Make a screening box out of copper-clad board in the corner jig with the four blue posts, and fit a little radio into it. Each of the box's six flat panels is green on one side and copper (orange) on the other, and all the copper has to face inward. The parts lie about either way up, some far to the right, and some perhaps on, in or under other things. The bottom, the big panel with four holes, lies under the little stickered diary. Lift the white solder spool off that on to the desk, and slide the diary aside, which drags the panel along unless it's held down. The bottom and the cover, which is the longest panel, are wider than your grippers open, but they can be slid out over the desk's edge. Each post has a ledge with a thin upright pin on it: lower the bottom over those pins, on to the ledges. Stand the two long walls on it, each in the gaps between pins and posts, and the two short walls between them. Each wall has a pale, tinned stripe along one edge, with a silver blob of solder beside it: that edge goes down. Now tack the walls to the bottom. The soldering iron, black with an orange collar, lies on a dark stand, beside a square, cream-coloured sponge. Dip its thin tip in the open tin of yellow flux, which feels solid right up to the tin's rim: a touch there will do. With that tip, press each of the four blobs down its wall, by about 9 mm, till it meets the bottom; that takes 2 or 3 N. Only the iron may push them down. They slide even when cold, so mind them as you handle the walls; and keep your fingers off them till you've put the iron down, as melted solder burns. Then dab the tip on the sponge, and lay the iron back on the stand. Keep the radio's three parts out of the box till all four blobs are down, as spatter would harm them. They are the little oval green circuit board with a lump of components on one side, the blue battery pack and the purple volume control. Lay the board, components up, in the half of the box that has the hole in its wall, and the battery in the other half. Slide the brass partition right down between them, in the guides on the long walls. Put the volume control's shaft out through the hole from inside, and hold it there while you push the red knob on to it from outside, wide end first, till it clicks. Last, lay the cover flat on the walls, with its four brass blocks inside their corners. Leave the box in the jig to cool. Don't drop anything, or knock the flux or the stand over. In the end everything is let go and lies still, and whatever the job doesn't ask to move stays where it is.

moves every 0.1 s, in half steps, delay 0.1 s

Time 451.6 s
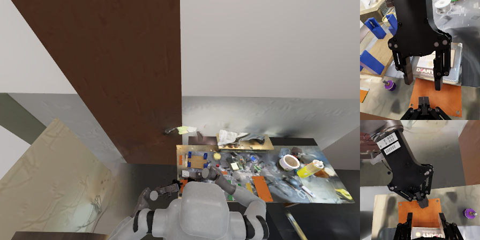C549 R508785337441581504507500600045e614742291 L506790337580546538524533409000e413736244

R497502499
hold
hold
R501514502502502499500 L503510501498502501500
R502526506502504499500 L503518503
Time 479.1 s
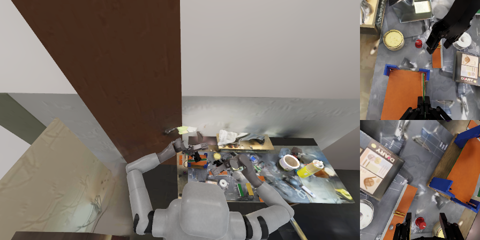C549 R574778361470594518467472590049e637723282 L544762371556583497498497400003e435705333

R542542486466540496500 L507522495507518512499
R537536490470536495500 L504530499503510507499
R532526494476528494500e509470522 L500528500
R531520497483522496500 L500520500
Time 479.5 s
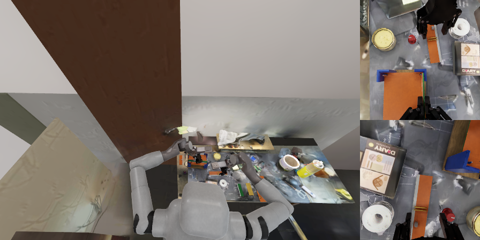C549 R581785358475597503491495599049e637720285 L545767370550586495489500401003e440701335

R521512498490516497500 L500512500
R514510497493510498500 L500504500
R506504498e505482509
Re505482507
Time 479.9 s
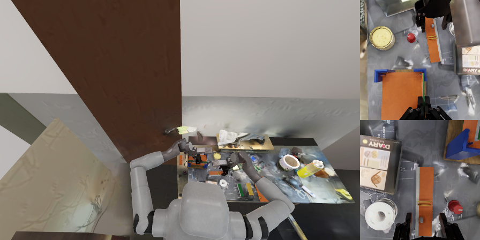C549 R583787357475597500498500600049e638718287 L544768370550586494489500401003e440702335

R506500504
R503500503
hold
hold
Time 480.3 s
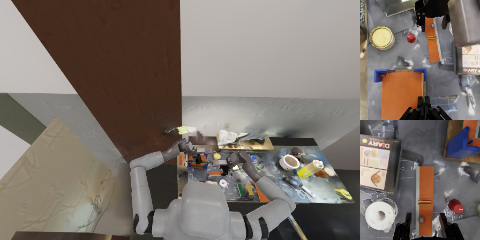C549 R584787358476597500499500600049e638717287 L544768370550586494489500401003e441702335

hold
L502504499501500502498
L504506500500500506498
L504508500
L503506501
L500506500
